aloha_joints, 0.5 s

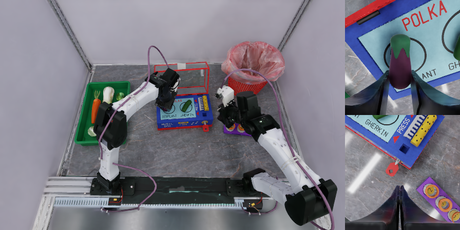R joints 20 60 51 -33 -15 -12, 262 -170 187, 59 49 -64, 63 -78 -1, 0. L joints -33 115 99 -54 -5 -12, 359 68 104, 31 -12 -94, -36 -93 0, 29. Camera -159 7 949, 49 3 -87, 1 -100 -3
[-0.581, 2.014, 1.721, -0.944, -0.086, -0.211, 0.36, 0.349, 1.043, 0.895, -0.570, -0.257, -0.213, 0.00]

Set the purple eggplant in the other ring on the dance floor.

[-0.587, 2.014, 1.714, -0.931, -0.085, -0.202, 0.19, 0.349, 1.043, 0.895, -0.570, -0.257, -0.213, 0.00]
